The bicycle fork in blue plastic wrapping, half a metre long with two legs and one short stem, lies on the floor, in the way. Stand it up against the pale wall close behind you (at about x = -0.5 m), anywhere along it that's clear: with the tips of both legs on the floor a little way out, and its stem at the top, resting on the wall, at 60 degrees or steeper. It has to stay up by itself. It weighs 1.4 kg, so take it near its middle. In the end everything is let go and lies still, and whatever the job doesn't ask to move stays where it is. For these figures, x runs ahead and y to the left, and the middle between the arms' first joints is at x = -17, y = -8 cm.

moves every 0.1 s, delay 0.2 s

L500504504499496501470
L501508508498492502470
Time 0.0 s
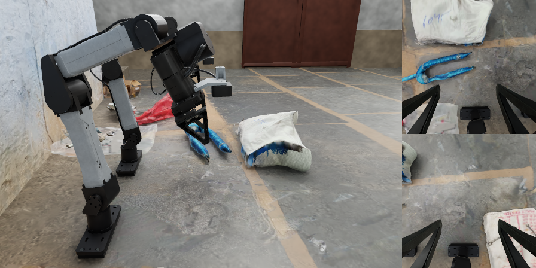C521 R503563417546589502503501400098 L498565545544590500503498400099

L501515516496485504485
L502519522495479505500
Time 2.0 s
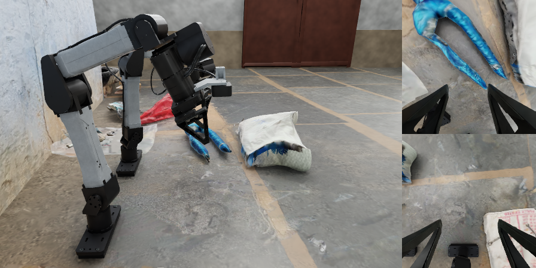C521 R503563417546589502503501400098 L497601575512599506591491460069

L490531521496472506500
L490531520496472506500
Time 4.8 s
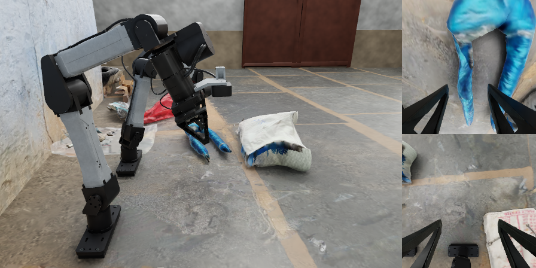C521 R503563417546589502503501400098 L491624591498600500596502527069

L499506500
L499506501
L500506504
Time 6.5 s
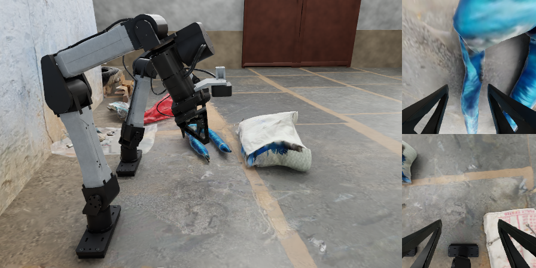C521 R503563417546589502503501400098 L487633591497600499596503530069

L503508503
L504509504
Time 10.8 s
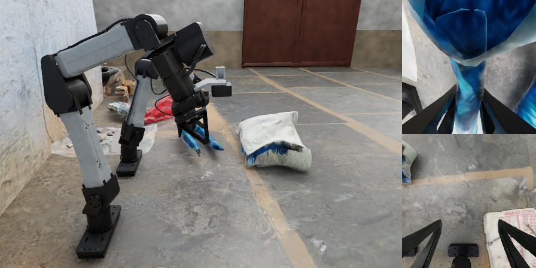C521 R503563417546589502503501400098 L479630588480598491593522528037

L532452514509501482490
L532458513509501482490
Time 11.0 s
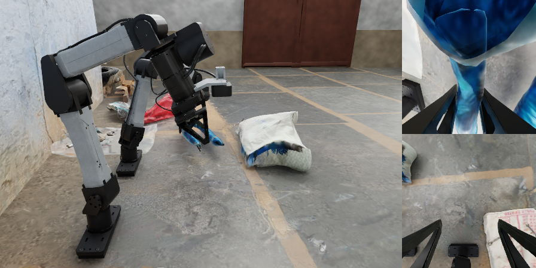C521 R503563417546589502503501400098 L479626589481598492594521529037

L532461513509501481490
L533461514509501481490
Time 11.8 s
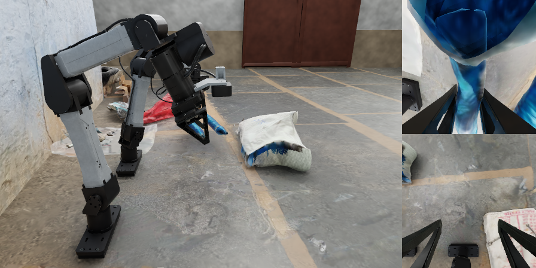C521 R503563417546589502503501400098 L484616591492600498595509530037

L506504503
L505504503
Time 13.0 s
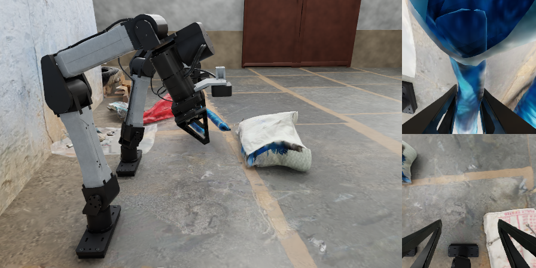C521 R503563417546589502503501400098 L487614592496600499595504530037

hold
L500496491499503498490
L501492482498507496490
L502486469497513492490
L502479457496518489490
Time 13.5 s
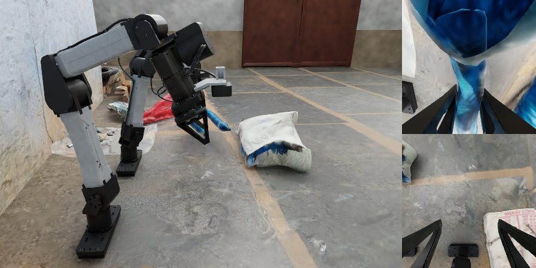C521 R503563417546589502503501400098 L487615592496600499596504529037

L500477458496517489490
L499474455496518488490
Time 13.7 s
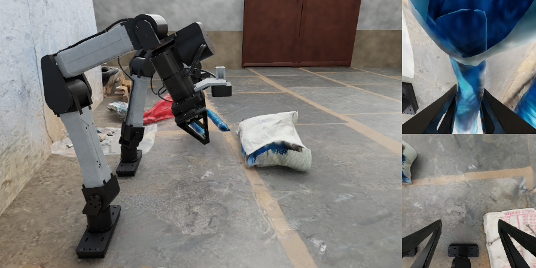C521 R503563417546589502503501400098 L488614589498600499597502524037

L499476454495518487490
L498483460495515489490
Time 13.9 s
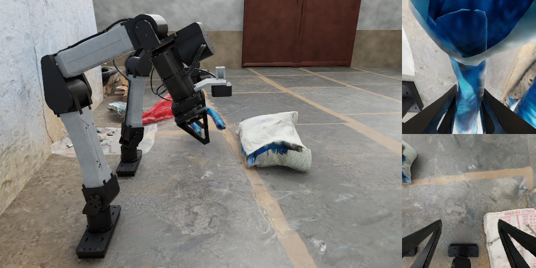C521 R503563417546589502503501400098 L489610583503600497599498514037

L498483457494516489490
L500483454494518487490
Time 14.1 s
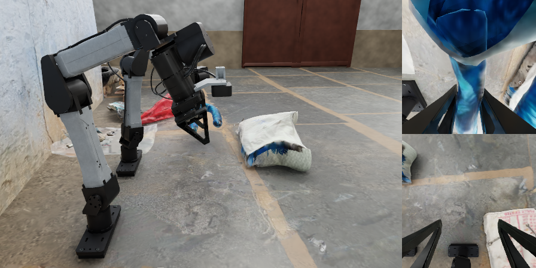C521 R503563417546589502503501400098 L489607578508600496600493506037

L500485459494515488490
L500483454493517486490
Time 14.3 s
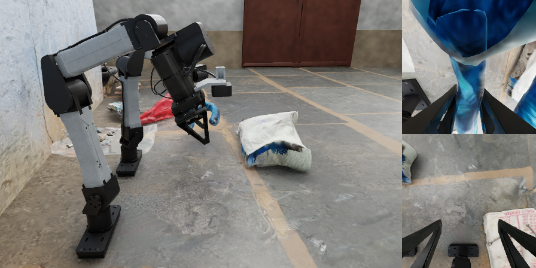C521 R503563417546589502503501400098 L489605573511599495599489499037

L501483451492518485490
L501487458492516486490
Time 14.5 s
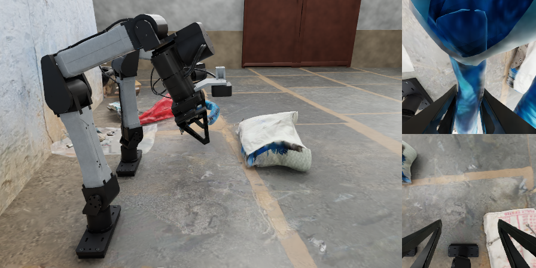C521 R503563417546589502503501400098 L488602568514599493599485491037

L501486454491517485490
L501485452491519484490
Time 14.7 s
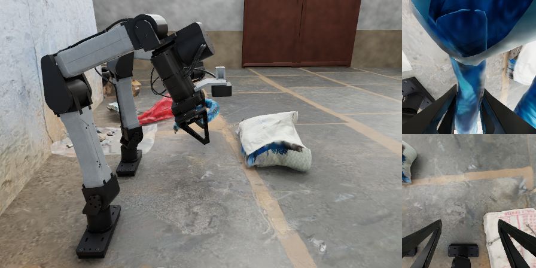C521 R503563417546589502503501400098 L488600562518598491597481483037

L503488458491516485490
L503485454490518484490
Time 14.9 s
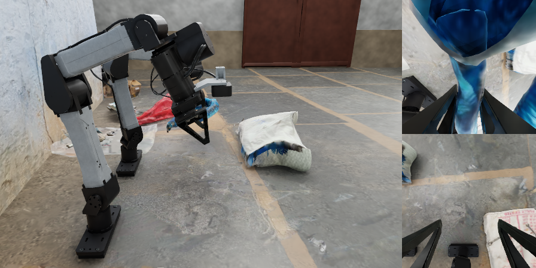C521 R503563417546589502503501400098 L487598557521597488594477476037

L503484451489519482490
L504488458490515484490
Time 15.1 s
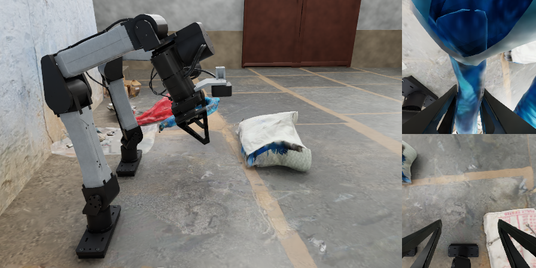C521 R503563417546589502503501400098 L486596552524596486591472469037

L503485453488518483490
L503483450487519482490
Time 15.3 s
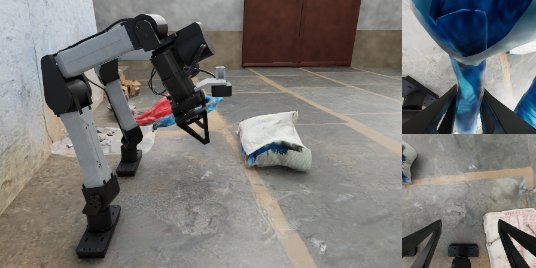C521 R503563417546589502503501400098 L486594547528595483587468462037

L505487458488516484490
L503485454487518482490
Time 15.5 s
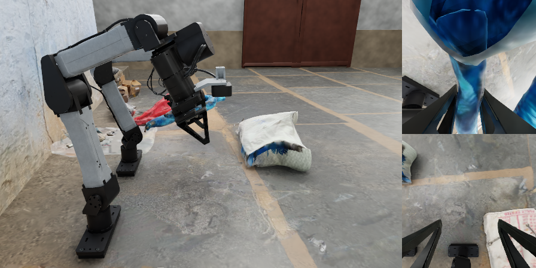C521 R503563417546589502503501400098 L484592543531593480582464456037

L503483451486520481490
L505486459486516484490
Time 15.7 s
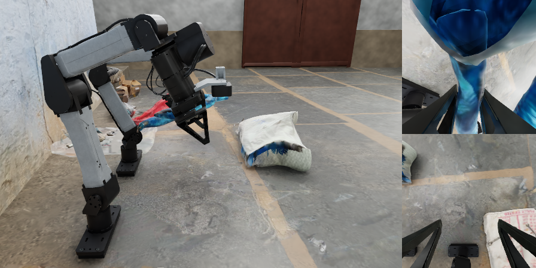C521 R503563417546589502503501400098 L483590538533591477576459450037

L505482455485519482490
L504480452484521480490
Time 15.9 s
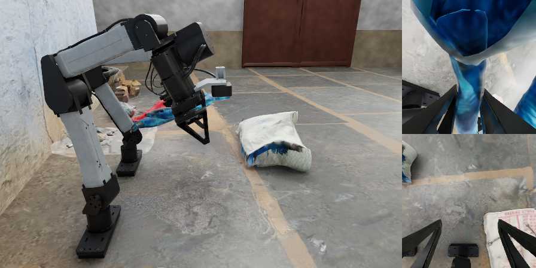C521 R503563417546589502503501400098 L482589533536590473570456445037

L501478447484524478490
L499475443483527477490
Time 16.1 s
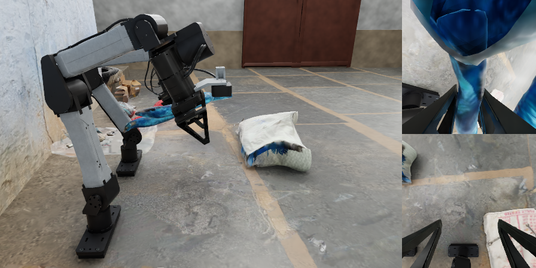C521 R503563417546589502503501400098 L481588529537588470564452440037

L498472443481527476490
L498471444480527477490
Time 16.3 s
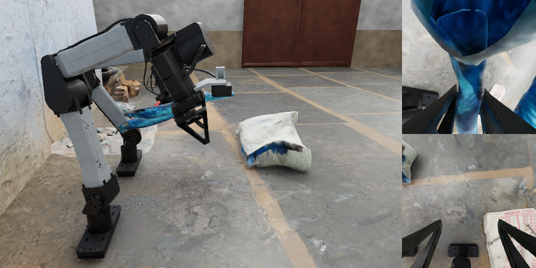C521 R503563417546589502503501400098 L478586524539585464555448435037

L497471446480527477490
L497470447480528477490
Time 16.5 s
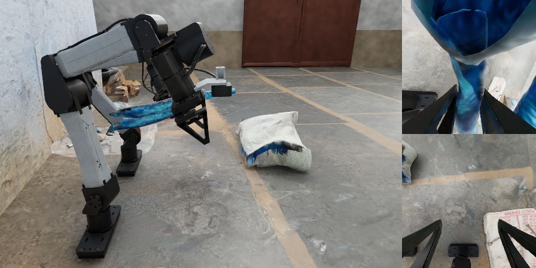C521 R503563417546589502503501400098 L476584517540581458543442430037

L497468448479528476490
L496466449479529476490
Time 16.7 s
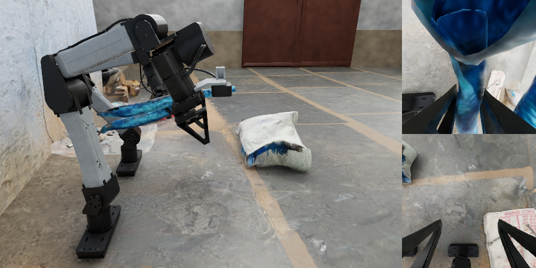C521 R503563417546589502503501400098 L473582512540577451531438428037

L494465450478529476490
L493463451478529477490
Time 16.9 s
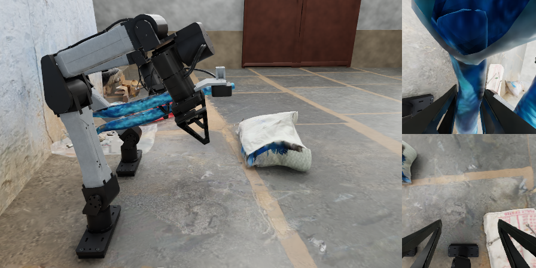C521 R503563417546589502503501400098 L470580507539573445518435426037

L491462452477530477490
L489461453477530477490
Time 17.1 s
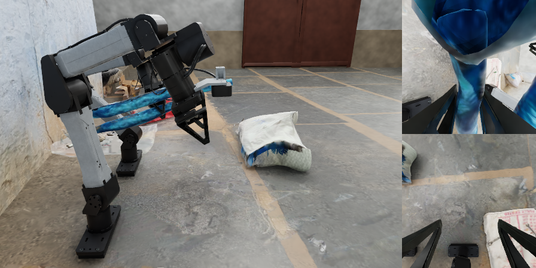C521 R503563417546589502503501400098 L468578502538569438505432427037

L487461454477531477490
L485460456477531478490
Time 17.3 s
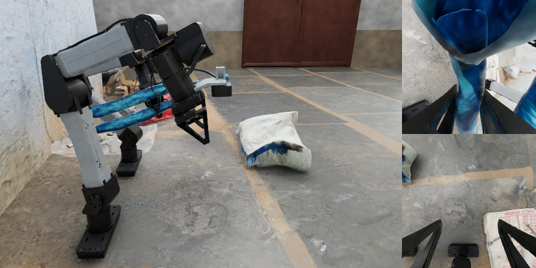C521 R503563417546589502503501400098 L465576498535564432492429430037

L483459457477532478490
L482458459476532478490
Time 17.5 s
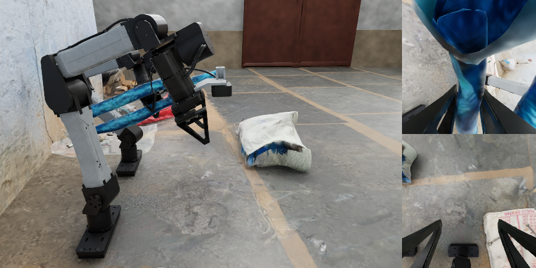C521 R503563417546589502503501400098 L462574494531559426479428434037

L479458460476532478490
L477458462476532479490
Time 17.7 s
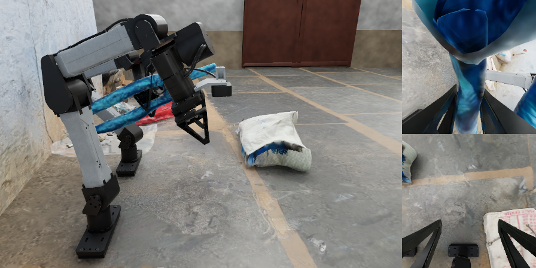C521 R503563417546589502503501400098 L458572490526555420466428440037

L475458464476532479490
L474458466476532479490
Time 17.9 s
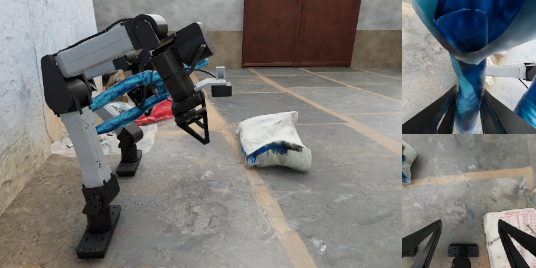C521 R503563417546589502503501400098 L455570486519550415454428447037

L473459468476531480490
L471460469476531480490
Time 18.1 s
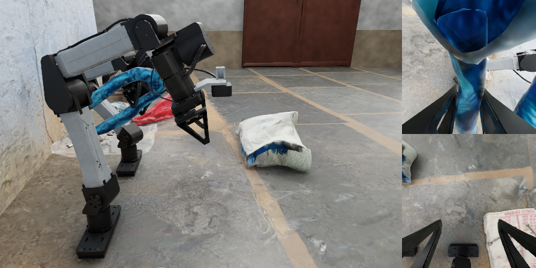C521 R503563417546589502503501400098 L451568482512545411443430457037

L470460471476531480490
L469461473475531480490
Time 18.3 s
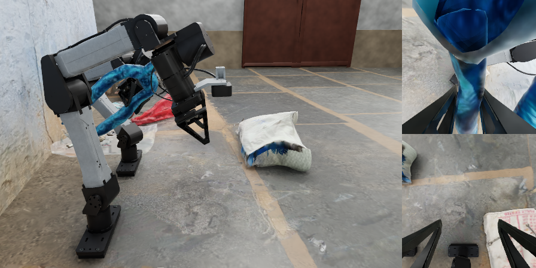C521 R503563417546589502503501400098 L447566479504541409434433467037

L468461475475530481490
L468463476475530482490
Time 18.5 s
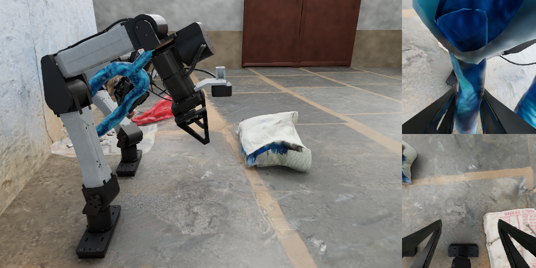C521 R503563417546589502503501400098 L442565476494537407426436479037

L466465477475530482490
L465467478475530483490
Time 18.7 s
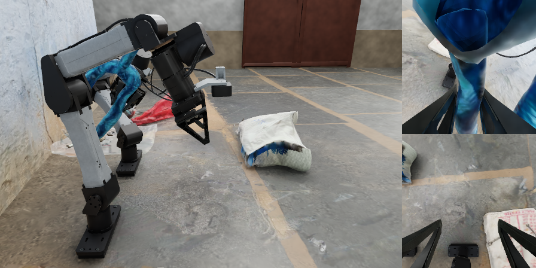C521 R503563417546589502503501400098 L438563474485533407419441492037

L465470479475529484490
L465472481475529485490
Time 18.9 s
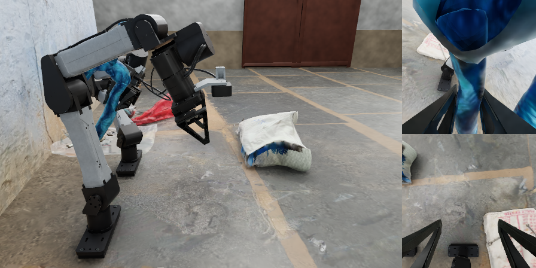C521 R503563417546589502503501400098 L433561471475529408415447506037

L464474482475528485490
L462476483475528486490
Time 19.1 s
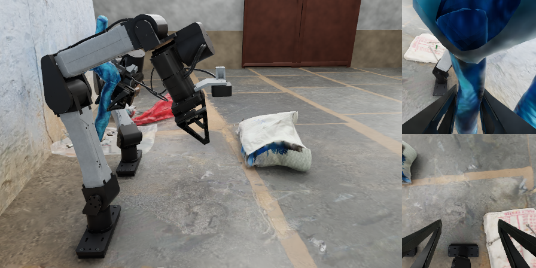C521 R503563417546589502503501400098 L427561469465527410414453520037

L460479485475528487490
L460481486475528488490
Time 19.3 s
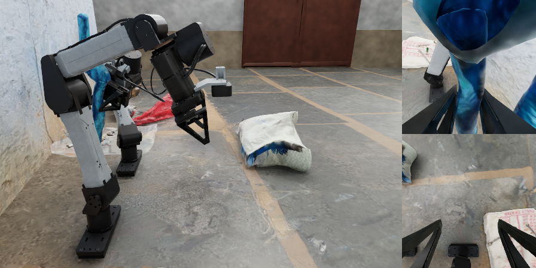C521 R503563417546589502503501400098 L422561467455525414414460533037

L460484487475528489490
L459487488475528490490
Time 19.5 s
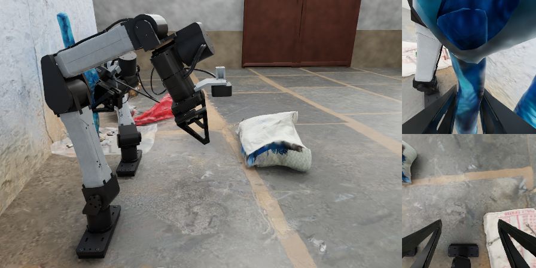C521 R503563417546589502503501400098 L416562465446524420417467546037

L458490489475528491490
L456492490476528492490
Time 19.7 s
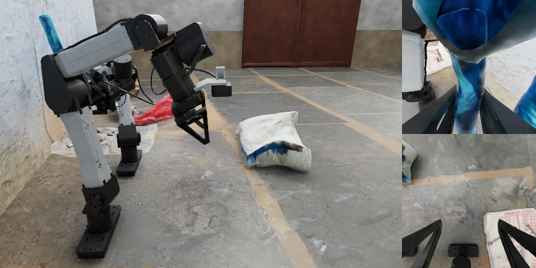C521 R503563417546589502503501400098 L410563463437525426422474557037

L457493492476528493490
L461492493477526495490
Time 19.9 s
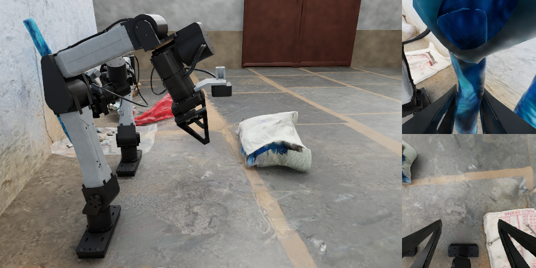C521 R503563417546589502503501400098 L404565462430525433429482568037

L467489495478522498490
L471486497480519500490
